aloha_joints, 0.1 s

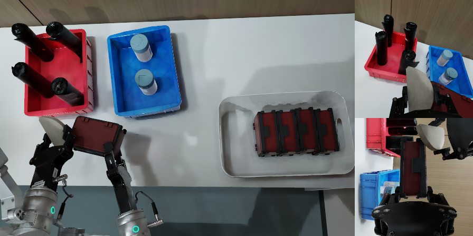R joints 84 21 -128 -95 34 44 -52, 547 10 196, 92 36 -12, 11 6 99, 46. L joints -95 27 117 -102 -125 -38 66, 574 122 236, 87 13 -47, 29 -92 28, 45. Camera 459 -194 861, 25 10 -96, 4 -100 -9
[-1.663, 0.471, 2.034, -1.783, -2.182, -0.659, 1.148, 0.64, 1.466, 0.370, -2.229, -1.651, 0.585, 0.762, -0.903, 0.65]

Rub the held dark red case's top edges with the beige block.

[-1.679, 0.356, 2.049, -1.751, -2.202, -0.714, 1.207, 0.58, 1.466, 0.370, -2.230, -1.651, 0.586, 0.762, -0.902, 0.00]
